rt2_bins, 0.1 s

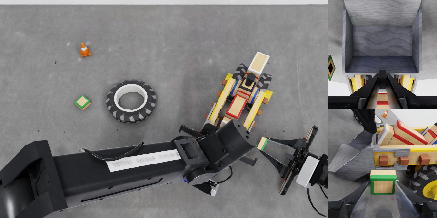R 284 -251 68, 60 75 -29, 76 -42 49, 31. L 300 -140 95, 63 -35 -69, 49 87 0, 9. Camera -3 2 716, 51 0 -86, 1 -100 1

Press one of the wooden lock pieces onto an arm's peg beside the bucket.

0 129 129 128 129 126 128 255 128 128 128 128 128 128 255
